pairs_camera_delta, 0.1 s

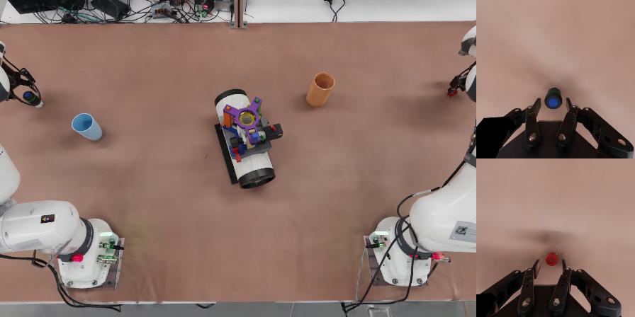R 902 -284 1164, 1 36 93, 98 -20 7, 49. L -837 -253 1126, 1 36 93, 70 -67 25, 57. Camera 1038, 0 -35 -94

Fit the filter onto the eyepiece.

R: position x=+0 y=+0 z=+10 rotation rx=+0.6 ry=-0.4 rz=+0.2 grip=-1 | L: position x=-3 y=+1 z=+10 rotation rx=+0.7 ry=-0.5 rz=+0.3 grip=+1
